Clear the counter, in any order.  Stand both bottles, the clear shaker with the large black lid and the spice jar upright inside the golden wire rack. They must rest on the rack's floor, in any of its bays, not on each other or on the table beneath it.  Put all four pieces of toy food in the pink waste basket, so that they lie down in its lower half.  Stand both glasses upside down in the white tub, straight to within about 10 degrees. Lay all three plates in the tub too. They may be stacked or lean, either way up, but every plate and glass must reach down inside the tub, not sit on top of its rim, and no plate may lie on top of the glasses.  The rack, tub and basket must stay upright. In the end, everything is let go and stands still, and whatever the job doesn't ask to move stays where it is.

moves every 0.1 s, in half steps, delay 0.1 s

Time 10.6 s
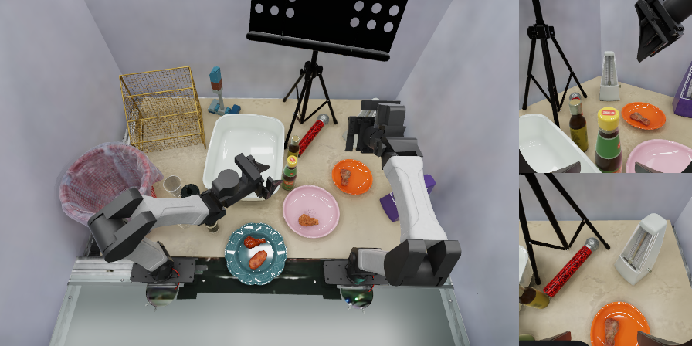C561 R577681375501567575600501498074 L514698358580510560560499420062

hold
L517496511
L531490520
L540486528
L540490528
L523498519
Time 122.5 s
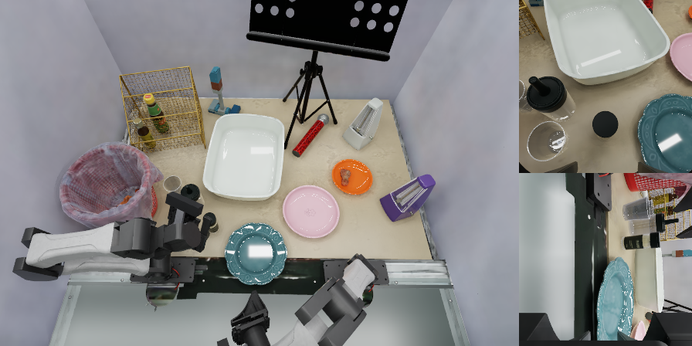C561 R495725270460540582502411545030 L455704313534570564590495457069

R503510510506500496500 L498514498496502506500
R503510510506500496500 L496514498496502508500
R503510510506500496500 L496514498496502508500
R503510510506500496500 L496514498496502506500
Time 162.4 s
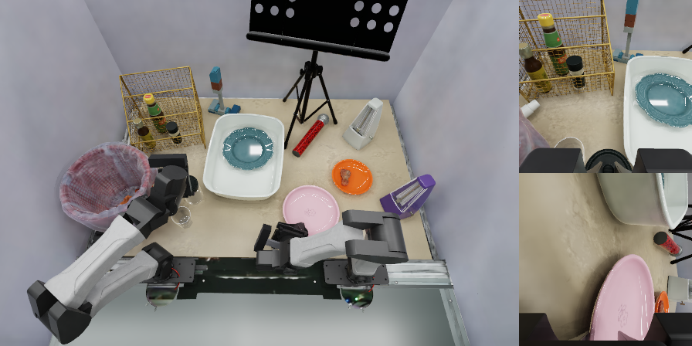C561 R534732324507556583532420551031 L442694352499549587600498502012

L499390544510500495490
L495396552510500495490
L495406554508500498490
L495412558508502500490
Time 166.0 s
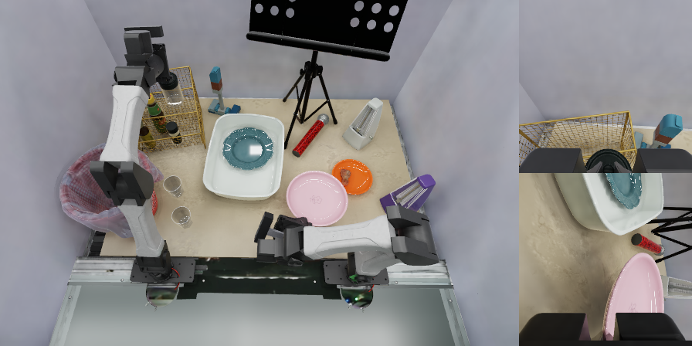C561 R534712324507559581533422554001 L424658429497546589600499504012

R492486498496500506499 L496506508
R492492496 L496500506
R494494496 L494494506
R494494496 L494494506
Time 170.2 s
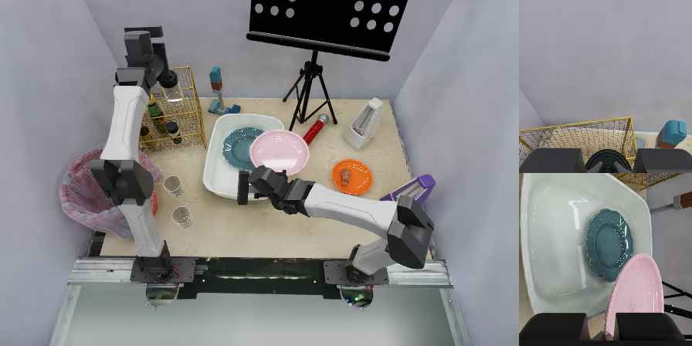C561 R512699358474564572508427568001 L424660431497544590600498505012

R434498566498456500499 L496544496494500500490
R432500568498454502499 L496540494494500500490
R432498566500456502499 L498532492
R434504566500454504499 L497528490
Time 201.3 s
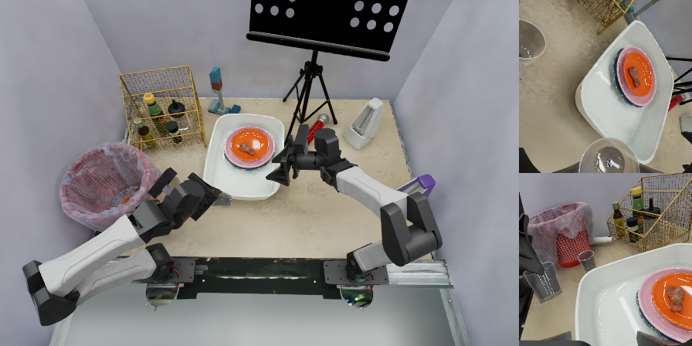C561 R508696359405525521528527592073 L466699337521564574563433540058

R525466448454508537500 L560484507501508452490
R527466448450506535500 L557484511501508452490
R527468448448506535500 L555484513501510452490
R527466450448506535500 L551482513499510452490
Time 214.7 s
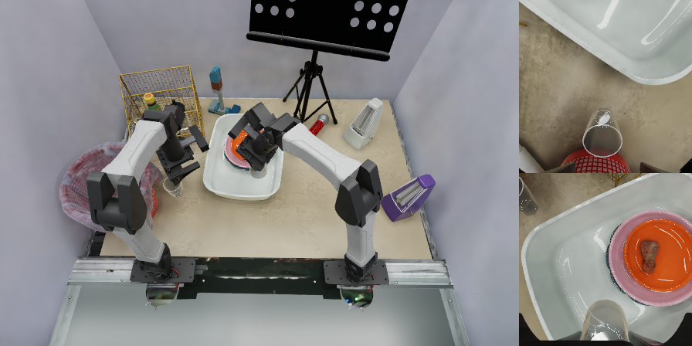C561 R498702368460588524553501585049 L427707359505600501551498414074

R514538491497498490490 L480514499498502508500
R514532491497500490490 L484506501500502506500
R512526493498500492490 L488504501
R512524493498500492490 L488504501
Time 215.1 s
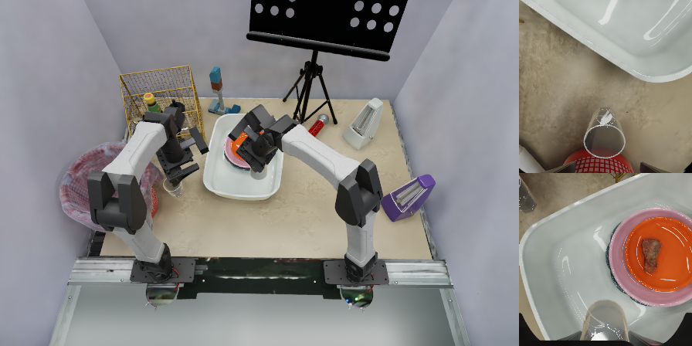C561 R498704368460589524553501585049 L425709359503600500550499413074

R514524491497500490490 L488504501
R514524491497500490490 L488502501
R514526491497500490490 L488504501
R514524491497500490490 L488504501
R514524491497500490490 L488504501
R514524491497500490490 L490502501
R512524491497500490490 L490502501
R512524491497500490490 L492502500
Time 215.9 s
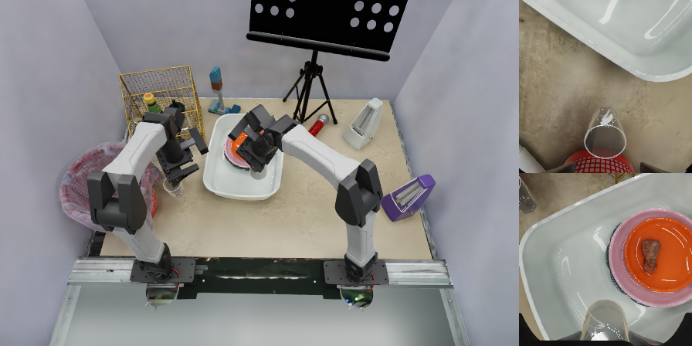C561 R498704368460589524553501585049 L425710359503600501550499413074

R512522491498500492490 L492502500
R512522493498500492490 L492502500
R512520493498500494490 L492502500
R510518495498500494490 L492502500
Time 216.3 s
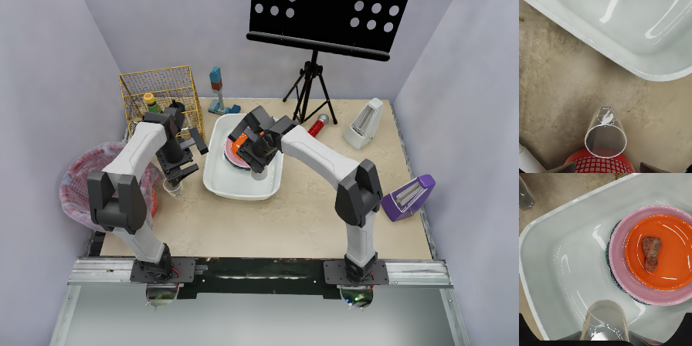C561 R499704368461589524553500585049 L425710360503600501550499413074

R510516495498500494490 L494502500
R508514496 L494500498
R508514496
R508514496
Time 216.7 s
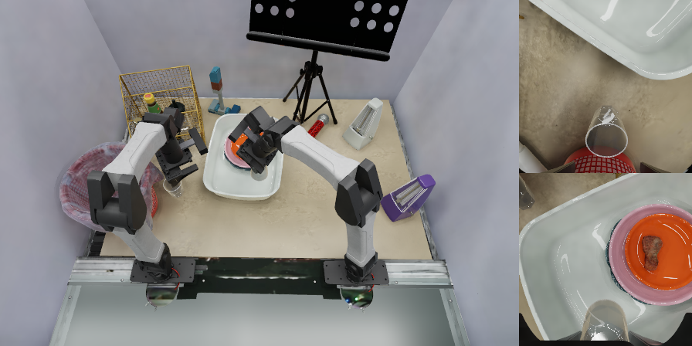C561 R499705368462589524553500585049 L424710359502600501550500413074

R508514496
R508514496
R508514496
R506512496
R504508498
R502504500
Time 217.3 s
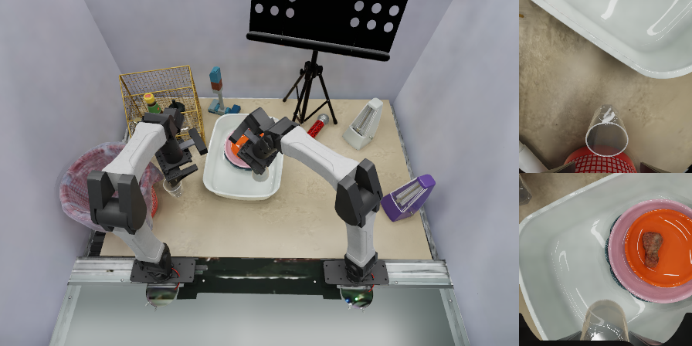C561 R500706367463590523553500585049 L424710359502600500550500413074

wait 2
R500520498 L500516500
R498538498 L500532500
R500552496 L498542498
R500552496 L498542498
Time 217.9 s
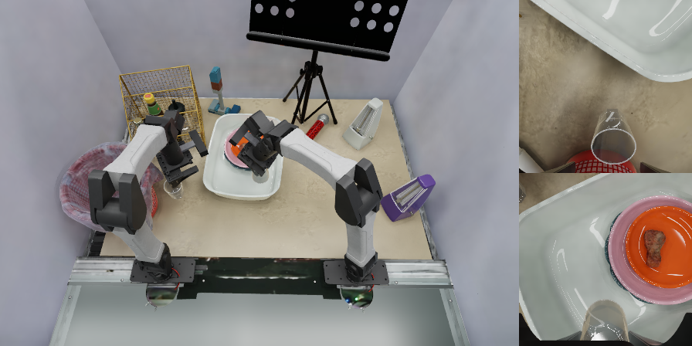C561 R500710367463590523553500585049 L424713360502600501550500413074

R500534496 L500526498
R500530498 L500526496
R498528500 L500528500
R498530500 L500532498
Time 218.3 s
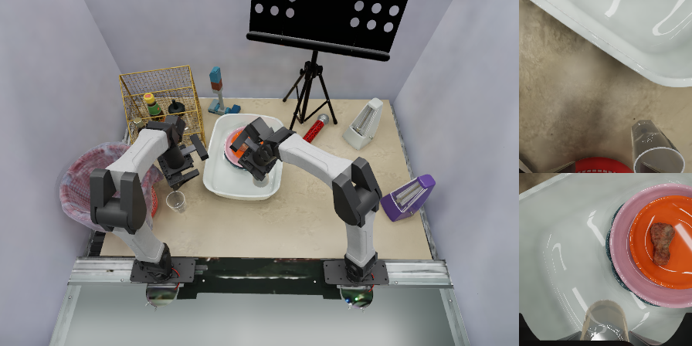C561 R500716367464590523553500585049 L423718360502600502550501413074

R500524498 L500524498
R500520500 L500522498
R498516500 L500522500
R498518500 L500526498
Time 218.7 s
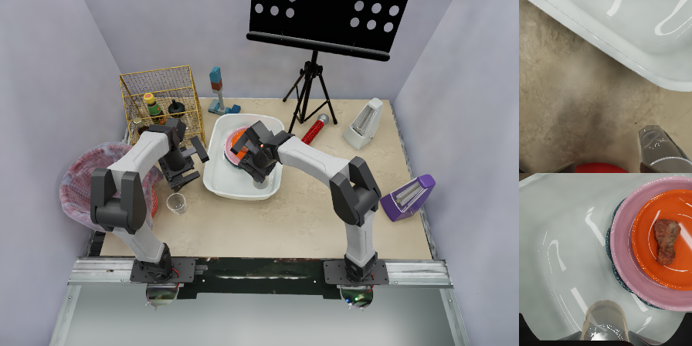C561 R500720367464590523553500585049 L423721360502600503550502413074

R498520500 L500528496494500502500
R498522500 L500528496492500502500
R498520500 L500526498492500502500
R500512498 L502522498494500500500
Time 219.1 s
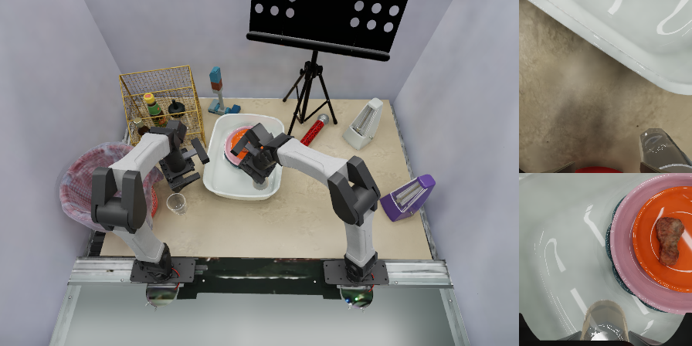C561 R500722367464590523553500585049 L423723360501600503550502413074

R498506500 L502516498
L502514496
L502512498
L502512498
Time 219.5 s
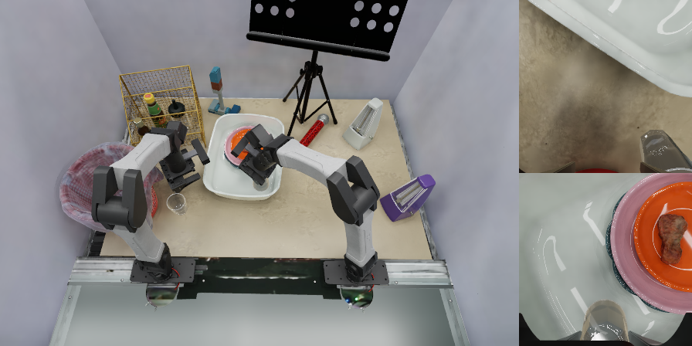C561 R500723367464591523553500585049 L423724360501600503550502413074

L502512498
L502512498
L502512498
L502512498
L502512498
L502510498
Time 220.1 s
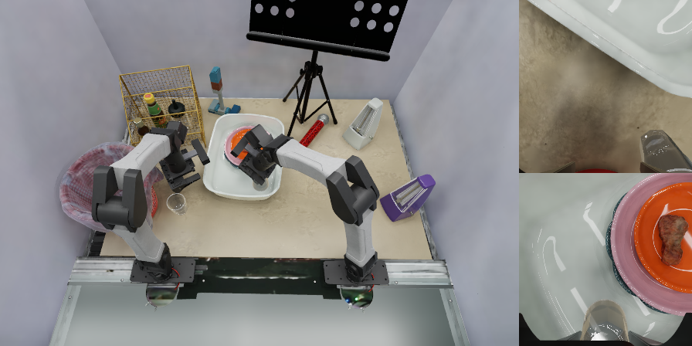C561 R500724367464590523553500585049 L423724360501600502550501413074

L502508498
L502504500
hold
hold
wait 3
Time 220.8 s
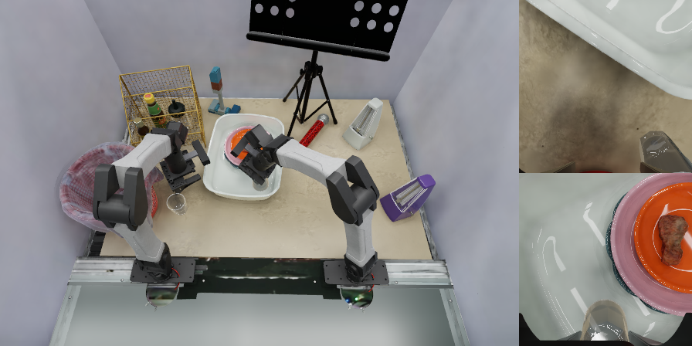C561 R500724367464590523553500585049 L423725359501600501550500413074

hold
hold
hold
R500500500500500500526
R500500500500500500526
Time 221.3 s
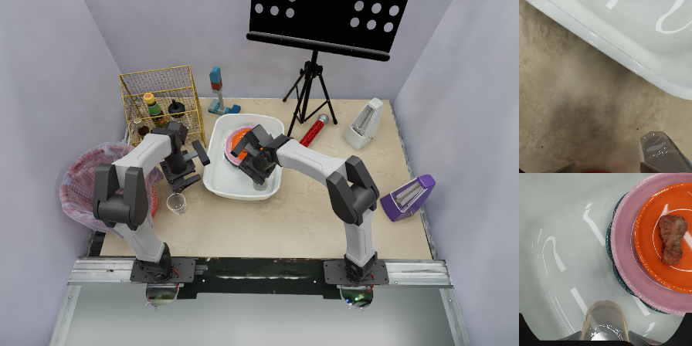C561 R500724367464590523553500585049 L423725359501600500550500413074

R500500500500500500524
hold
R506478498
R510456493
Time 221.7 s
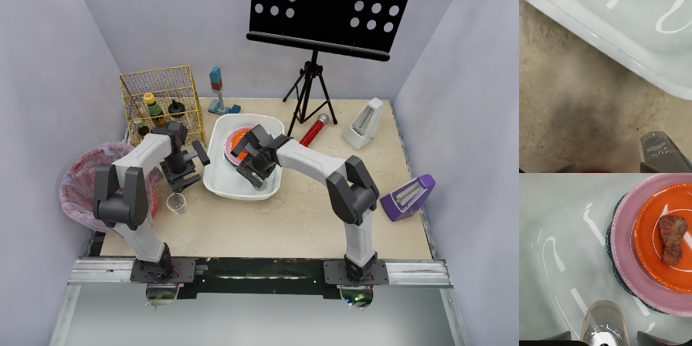C561 R500724367464590523553500585074 L423725359501600500550500413074

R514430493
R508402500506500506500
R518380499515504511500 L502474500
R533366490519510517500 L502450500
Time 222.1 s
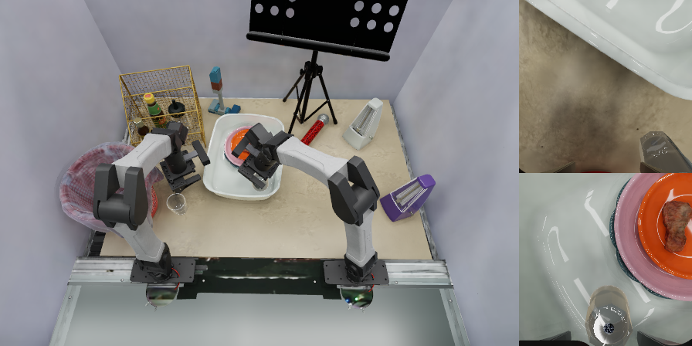C561 R503720363468593518553502585074 L423725359501600500550500413074

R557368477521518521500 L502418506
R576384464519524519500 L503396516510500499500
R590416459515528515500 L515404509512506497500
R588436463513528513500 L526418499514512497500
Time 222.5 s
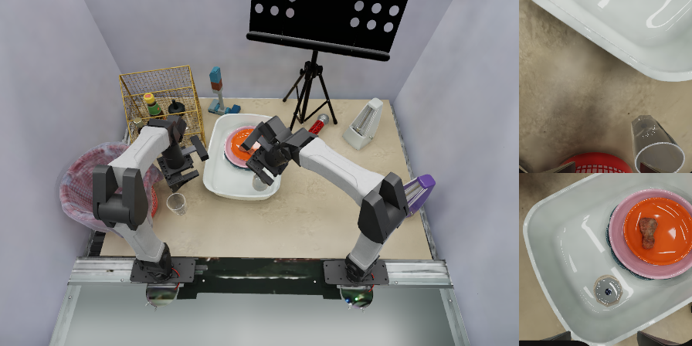C561 R508703360461587528556499583074 L423717358500600495550496413074

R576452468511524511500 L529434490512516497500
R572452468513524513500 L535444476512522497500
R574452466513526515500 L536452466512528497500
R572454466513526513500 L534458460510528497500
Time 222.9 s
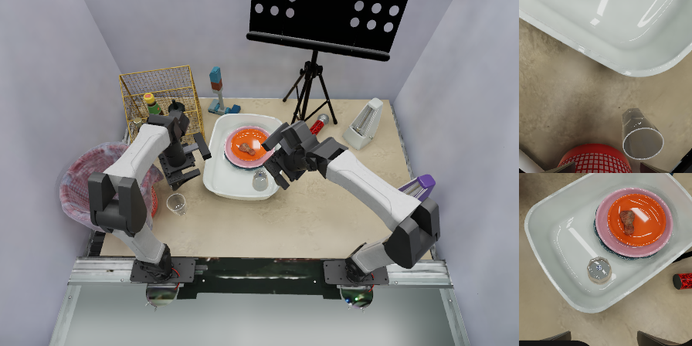C561 R519695353459583538566498575074 L426709356500600497545497411074

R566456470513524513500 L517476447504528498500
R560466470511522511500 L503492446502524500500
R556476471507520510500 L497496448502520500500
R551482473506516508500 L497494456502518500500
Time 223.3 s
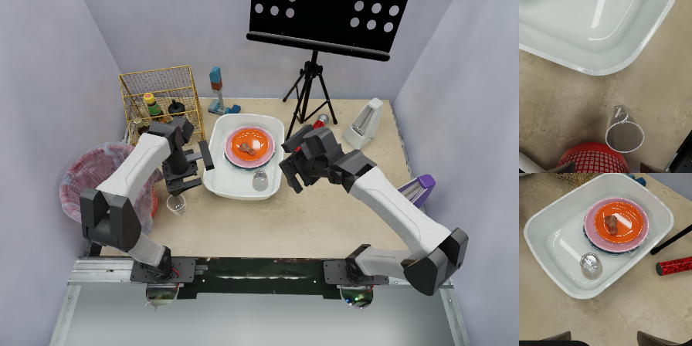C561 R529687348457576549574498567074 L430706348501600500532499405074

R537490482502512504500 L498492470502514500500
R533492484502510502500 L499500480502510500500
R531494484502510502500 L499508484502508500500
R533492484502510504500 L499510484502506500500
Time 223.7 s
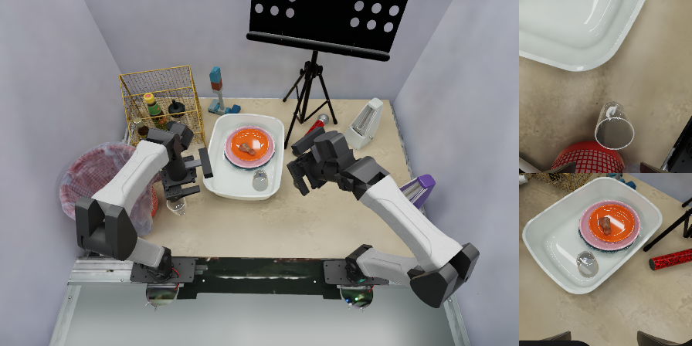C561 R533685346458574553577499563074 L429707344501600499527499404074

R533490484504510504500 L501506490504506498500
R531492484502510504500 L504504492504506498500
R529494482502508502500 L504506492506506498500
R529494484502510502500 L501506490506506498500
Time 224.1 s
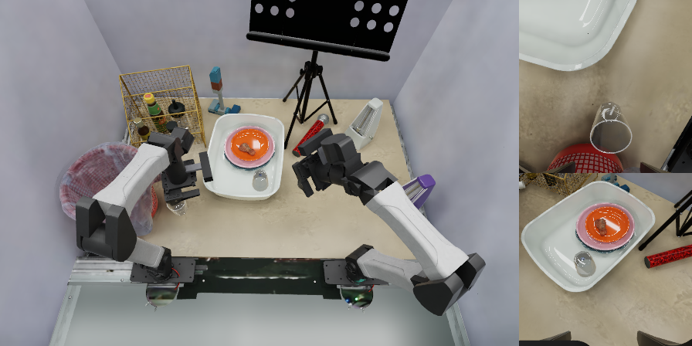C561 R535683345458572556579499561074 L429709343500600498527498404074

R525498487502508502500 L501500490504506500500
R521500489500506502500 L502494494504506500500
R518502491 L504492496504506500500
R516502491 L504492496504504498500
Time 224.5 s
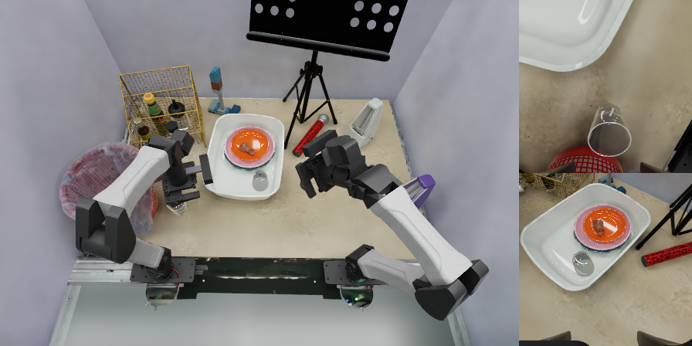C561 R537682344458570557581499559074 L429711343500600498526498403074

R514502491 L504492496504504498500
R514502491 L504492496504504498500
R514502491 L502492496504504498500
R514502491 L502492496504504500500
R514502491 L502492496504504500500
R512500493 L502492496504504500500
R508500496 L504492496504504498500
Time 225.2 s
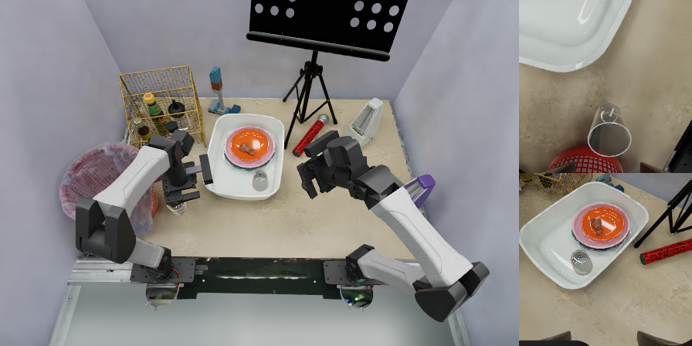C561 R538683343459571558581500558074 L429711343500600498525498403074

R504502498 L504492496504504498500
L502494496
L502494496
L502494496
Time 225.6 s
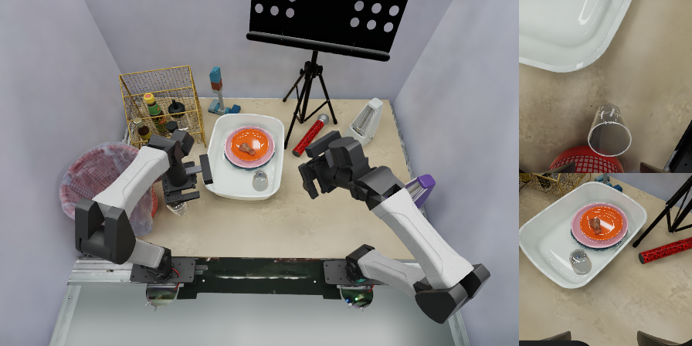C561 R539683343460571558582500558074 L429710343501600499525499403074

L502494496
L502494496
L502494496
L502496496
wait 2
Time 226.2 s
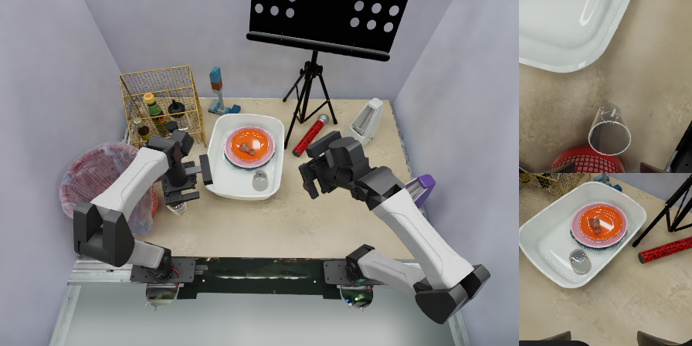C561 R539683343460571558582499557074 L429710343501600500524500403074

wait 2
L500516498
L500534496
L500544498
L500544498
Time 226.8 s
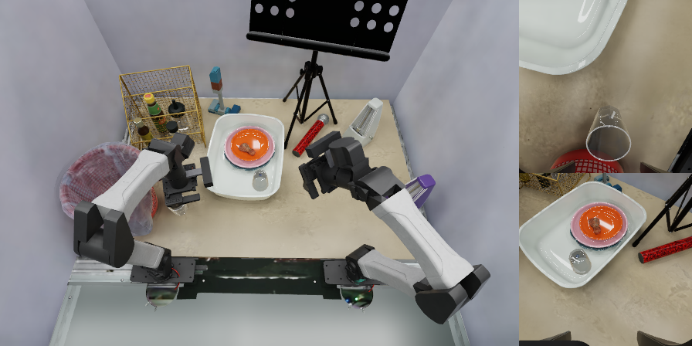C561 R539683343460571558582500557074 L429712342501600500524500403074

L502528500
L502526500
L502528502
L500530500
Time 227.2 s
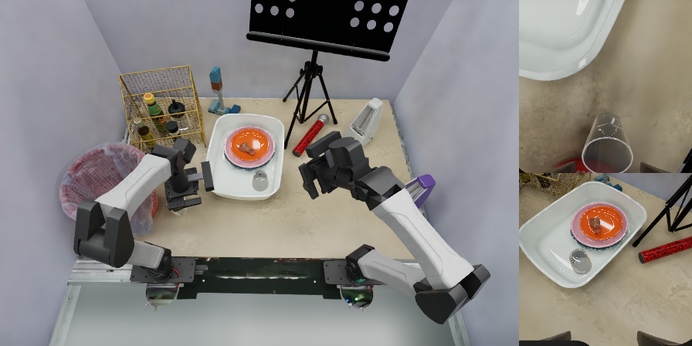C561 R539683343459571558582500558074 L429718342501600501523501403074

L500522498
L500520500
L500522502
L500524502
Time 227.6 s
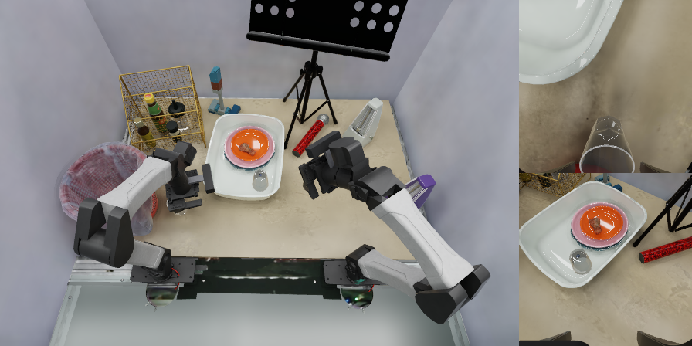C561 R539683343459571558582500558074 L429721342502600502523501403074

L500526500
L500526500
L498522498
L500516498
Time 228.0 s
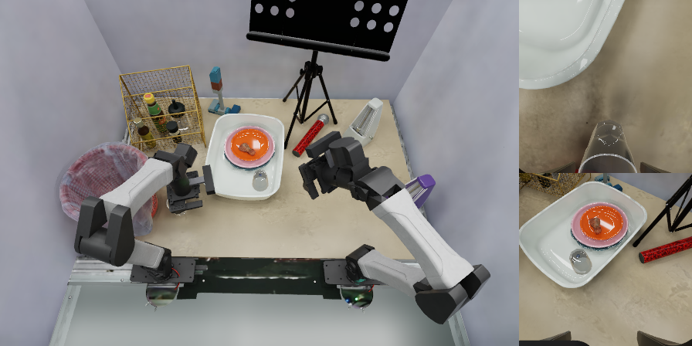C561 R539683343459571558582500558074 L429724342502600502523502403074

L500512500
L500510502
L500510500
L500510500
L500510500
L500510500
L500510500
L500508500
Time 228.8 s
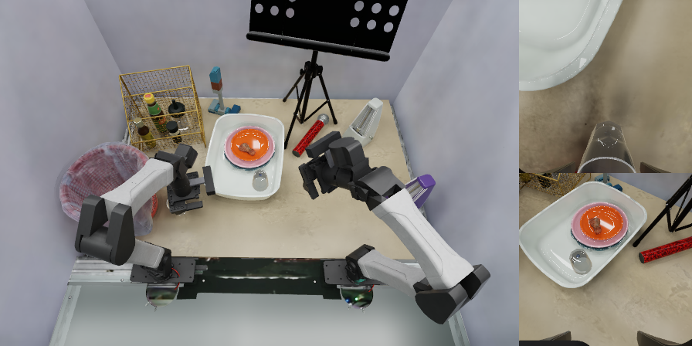C561 R539683343459571558582500558074 L429724342501600501523501403074

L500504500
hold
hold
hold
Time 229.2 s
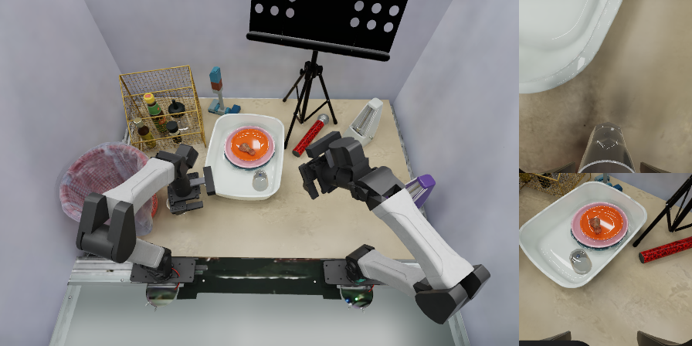C561 R539683343459571558582500558074 L429725342501600500523500403074

L500500502500500500460
L500500502500500500460
L500500500500500500460
L500500500498500500460
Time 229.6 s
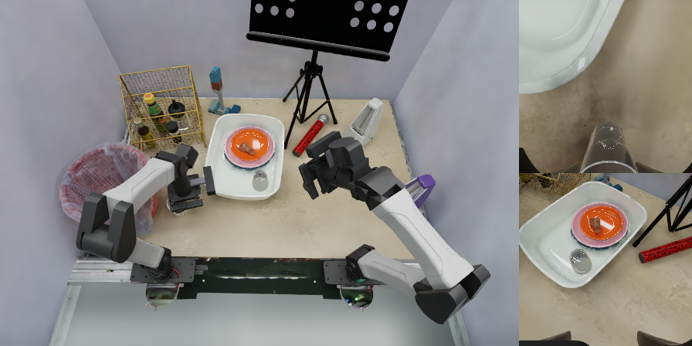C561 R539683343459571558582500558074 L429725342501600500523500403058

L504480504502500498460
L508458508506500498460
L523432511506500496490
L539412520512500495490
